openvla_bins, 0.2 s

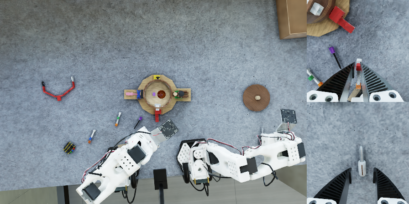R 343 112 665, 1 0 100, 100 7 -1, 23. L -7 105 634, 14 -8 99, 58 81 -2, 5. Camera 696, -1 -1 -100

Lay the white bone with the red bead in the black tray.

128 128 128 128 128 128 51 105 105 122 130 128 70 0
